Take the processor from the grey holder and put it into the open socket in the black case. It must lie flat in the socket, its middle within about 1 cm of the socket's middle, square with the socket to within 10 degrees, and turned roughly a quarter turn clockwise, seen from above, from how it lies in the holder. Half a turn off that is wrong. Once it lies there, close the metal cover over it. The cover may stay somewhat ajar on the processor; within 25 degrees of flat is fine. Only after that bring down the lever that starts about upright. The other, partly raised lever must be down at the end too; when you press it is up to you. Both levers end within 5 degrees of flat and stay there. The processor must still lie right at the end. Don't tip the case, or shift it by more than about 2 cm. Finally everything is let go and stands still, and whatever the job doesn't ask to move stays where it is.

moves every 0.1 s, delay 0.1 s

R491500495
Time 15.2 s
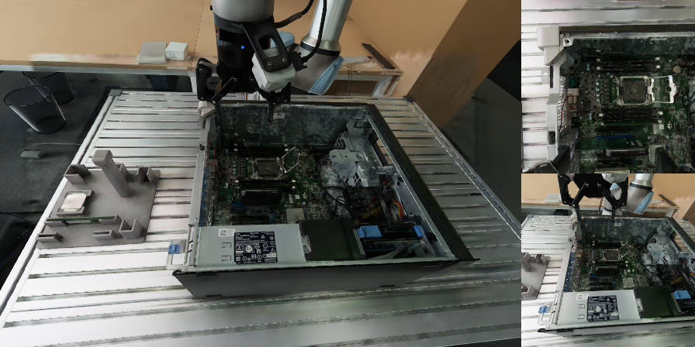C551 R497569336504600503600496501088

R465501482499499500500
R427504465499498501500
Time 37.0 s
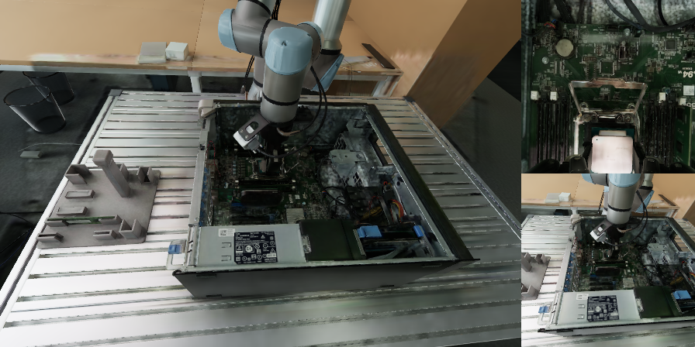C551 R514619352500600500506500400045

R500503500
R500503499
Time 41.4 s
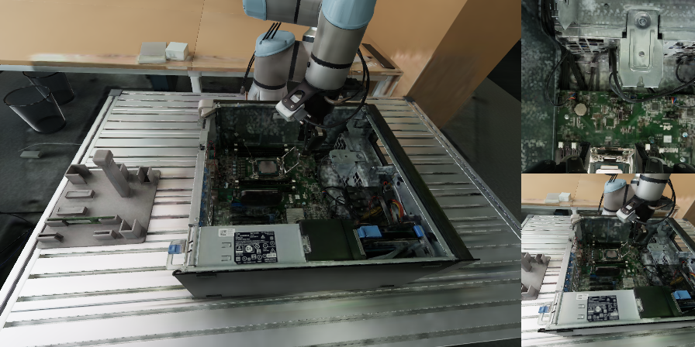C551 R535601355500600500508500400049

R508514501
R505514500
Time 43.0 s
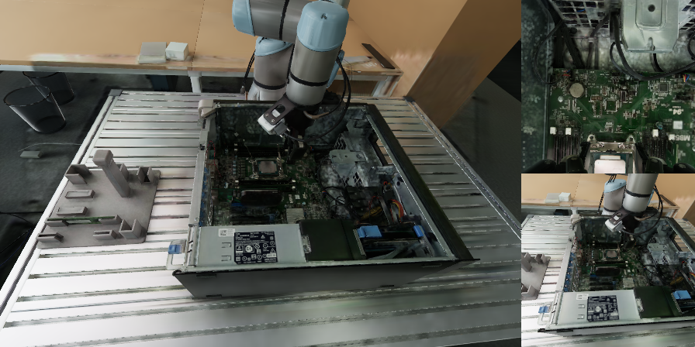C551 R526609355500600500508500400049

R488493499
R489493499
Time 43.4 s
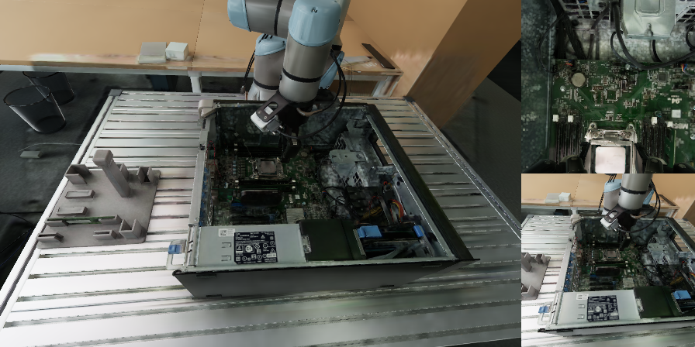C551 R522607355500600501508501400049

R494490499
R497495499
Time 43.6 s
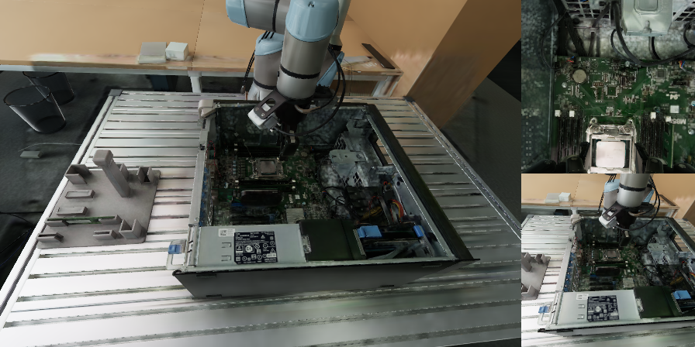C551 R521605354500600501507501400049

hold
hold
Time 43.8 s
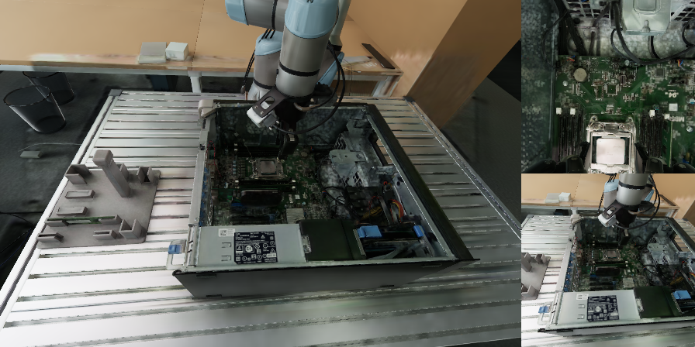C551 R520605354500600500508500400049

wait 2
R492499498
R471497494
R446494491
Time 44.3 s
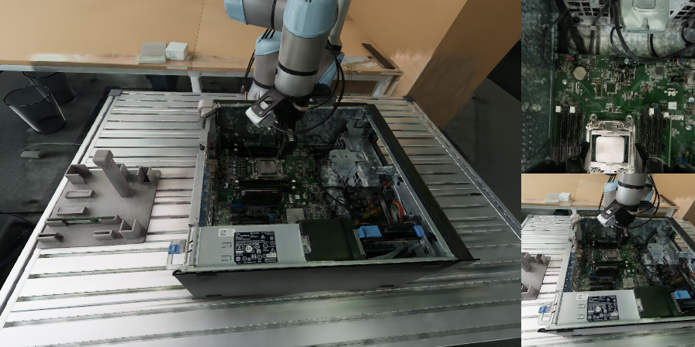C551 R519604354500600500508500400049

R430493493
R431493498
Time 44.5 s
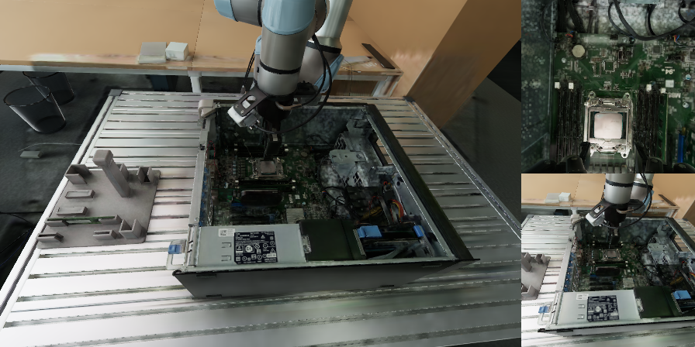C551 R508603352500600500508500400049

R450496501
R476498501
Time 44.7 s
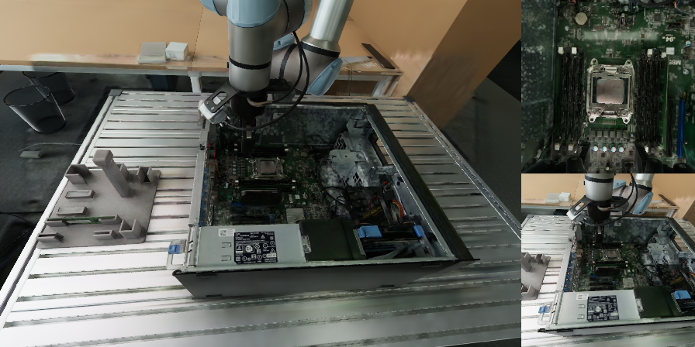C551 R493602352499600500507500400049

R494500500
hold
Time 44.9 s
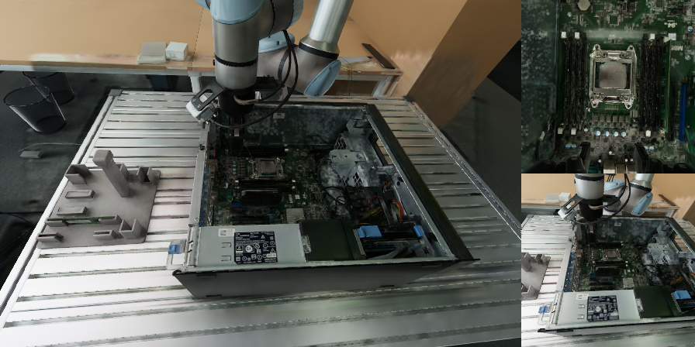C551 R492602352500600501507501400049

hold
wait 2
R501506500500500500516
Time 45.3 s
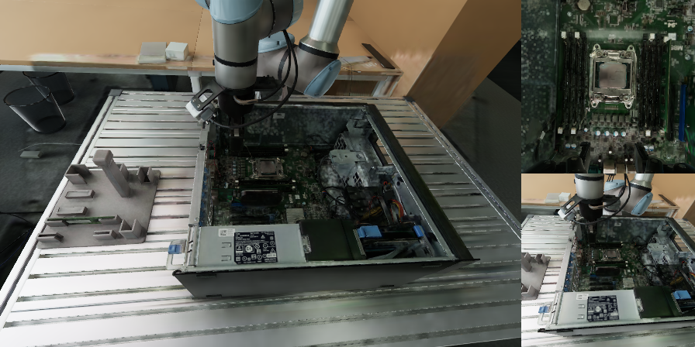C551 R492602352500600501508501400049

R501512500500500500516
R501513500500500500516
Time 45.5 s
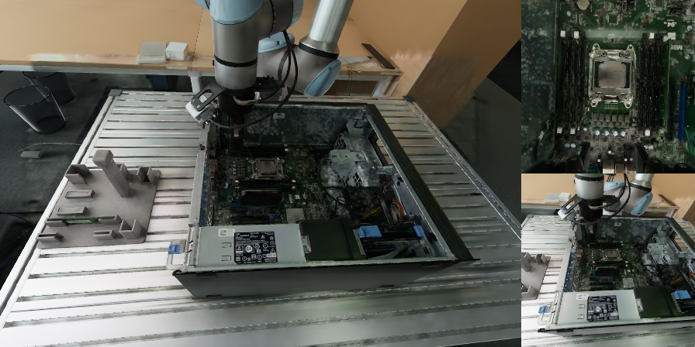C551 R492603352499600500508500400056

R505512501
R509512501
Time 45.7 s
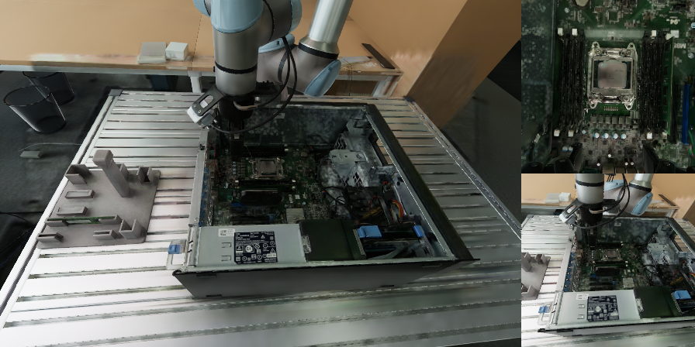C551 R492605352499600500508500400066

R511512502
R512507501501501500500
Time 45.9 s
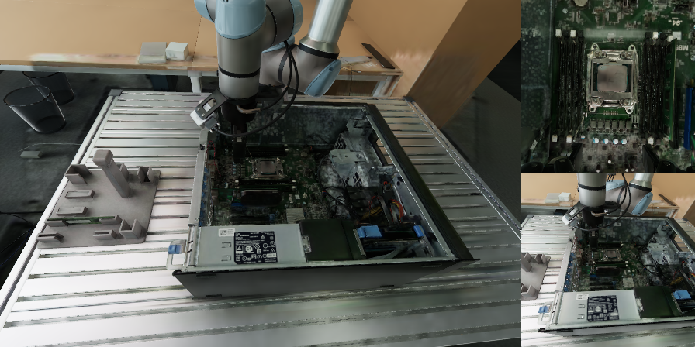C551 R494607352499600500508500400066

R514503502
R517502502
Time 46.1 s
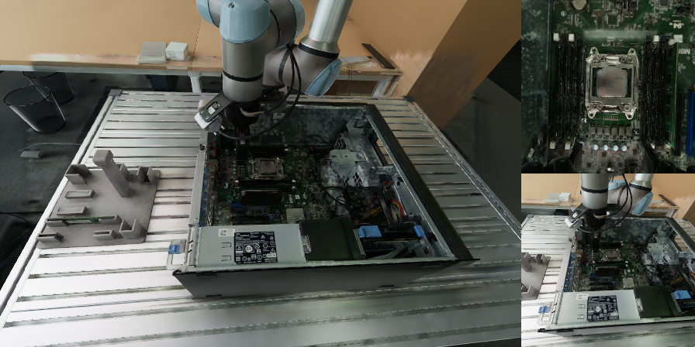C551 R496608352499600501507501400066

R517501503
R512501502
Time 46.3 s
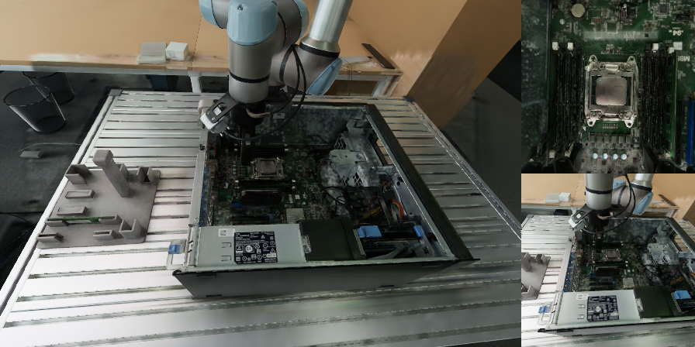C551 R499608352499600501507501400066

R511502502501500500500
R512504502
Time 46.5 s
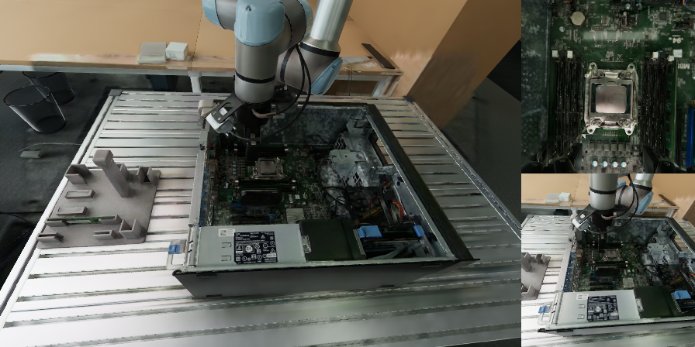C551 R501608352499600501507501400066

R516505503
R516505503
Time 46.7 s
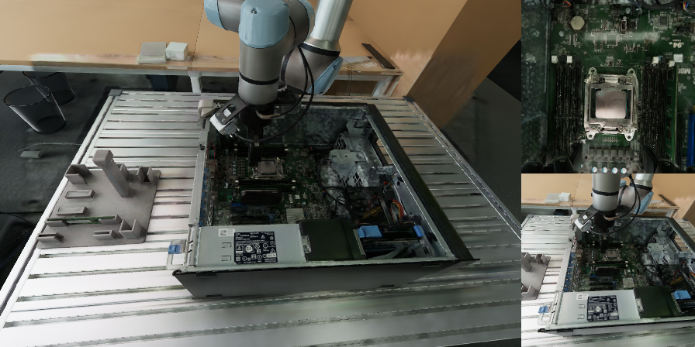C551 R504609353500600501507502400066

R511503502
R509505501
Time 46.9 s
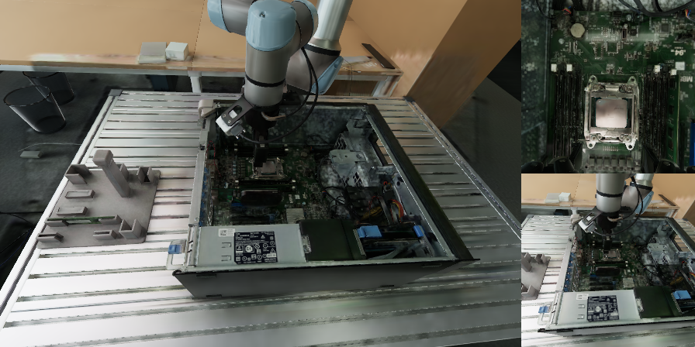C551 R506610353500600502507502400066

R509507501501500500500
R512509502
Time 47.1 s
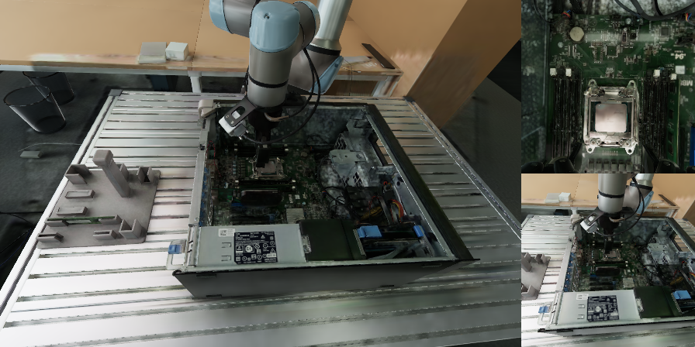C551 R508611353500600502507502400066

R511508502
R509507502
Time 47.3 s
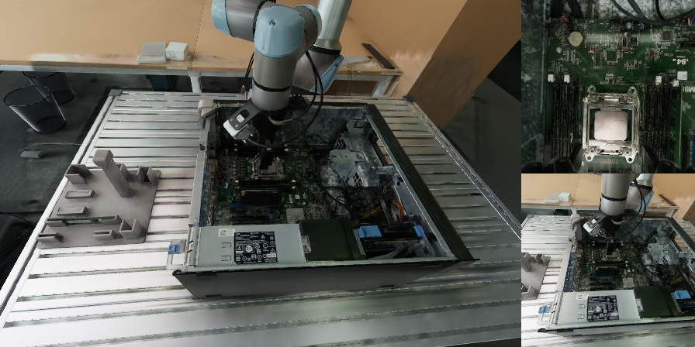C551 R509612353500600502507502400066

R507508502
R506508502
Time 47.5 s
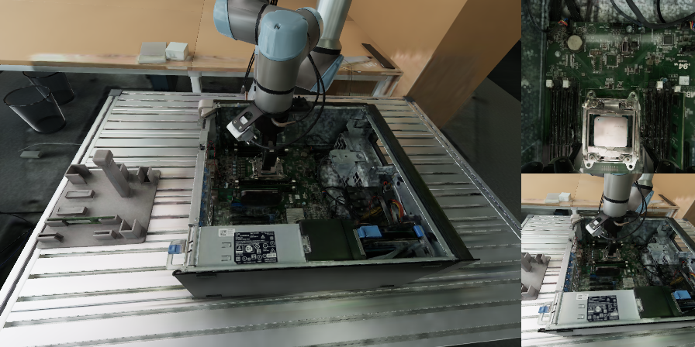C551 R511613353500600502507502400066

R505508502
R504507501
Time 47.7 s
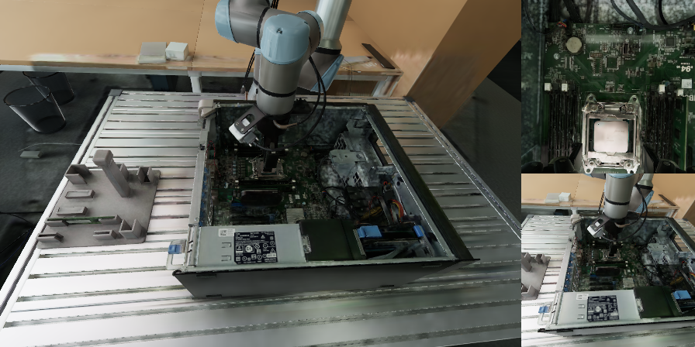C551 R512615353500600502507502400066

R504507501
R504506501
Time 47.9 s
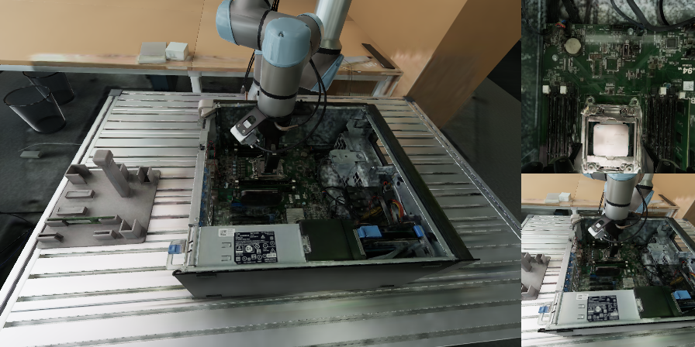C551 R513616353500600502507502400066

R504505501
R503504501
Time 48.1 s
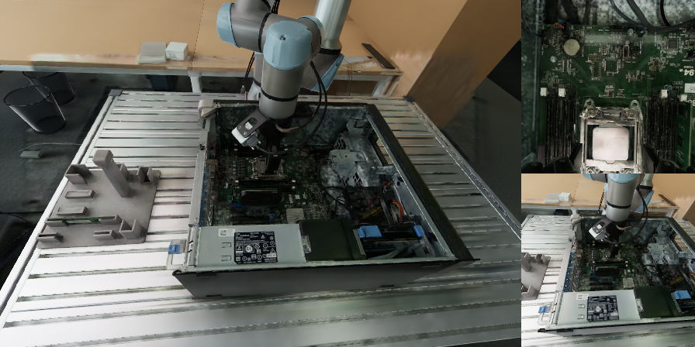C551 R513616353500600502507502400066

R502505501
R501505502
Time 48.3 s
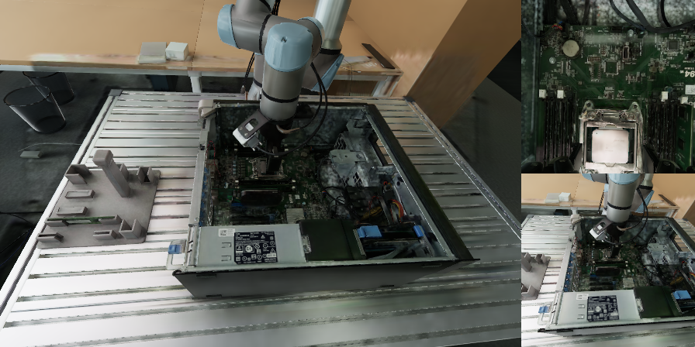C551 R514617353500600502507502400066

R501505502
R501504501
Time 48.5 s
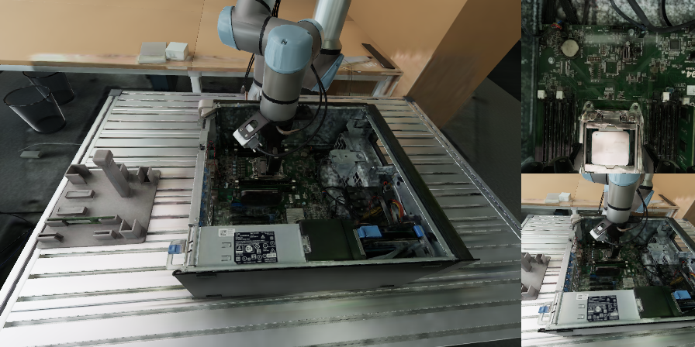C551 R514618354500600502507502400066

R501504501
R501503501
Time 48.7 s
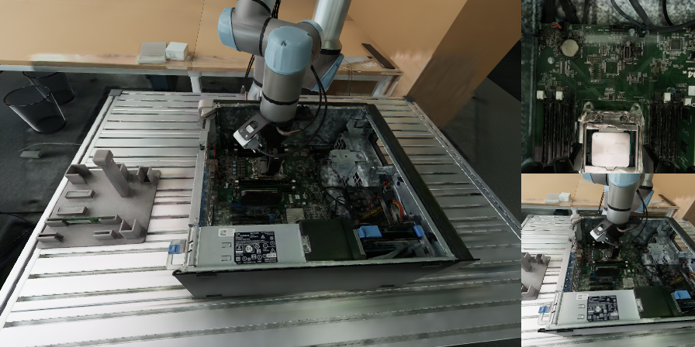C551 R514618354500600502507502400066

R501503501
R501503501
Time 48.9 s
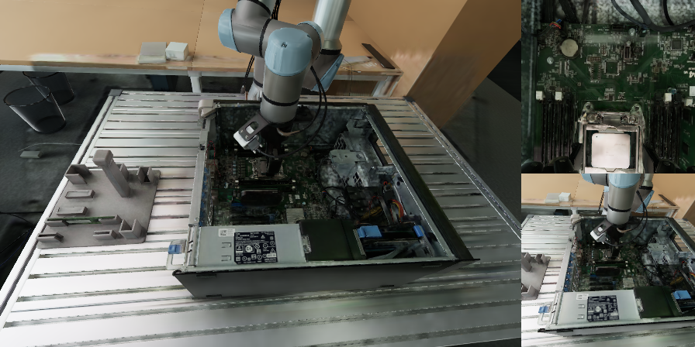C551 R514619354500600502507502400066

R501504501
R501504501
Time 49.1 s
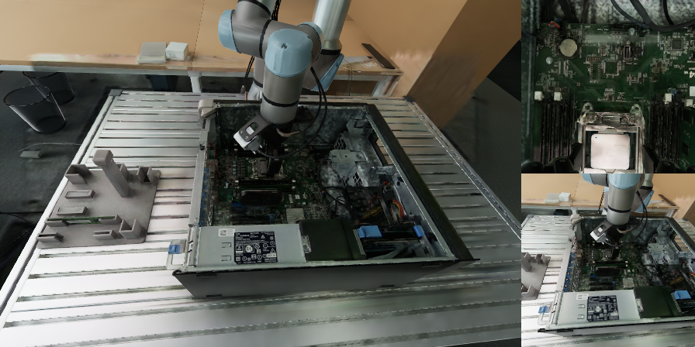C551 R514619353500600502507502400066

R501504501
R501503501
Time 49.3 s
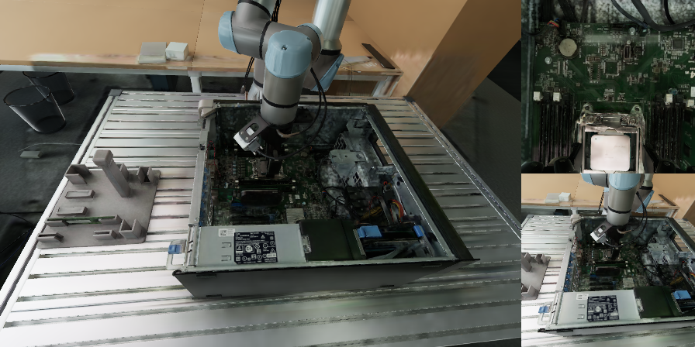C551 R514620353500600502507502400066

R501503501
R501503501
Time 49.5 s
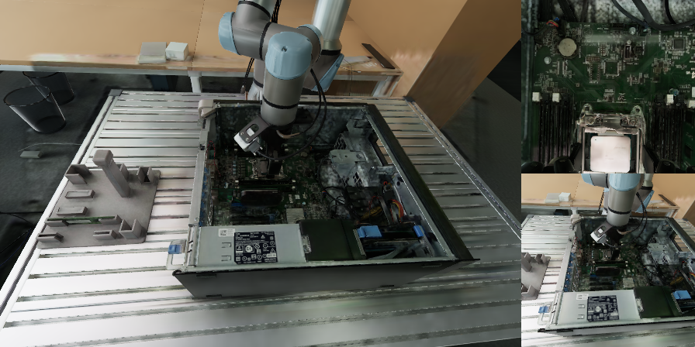C551 R514620353500600502507502400066

R501503502
R501502502
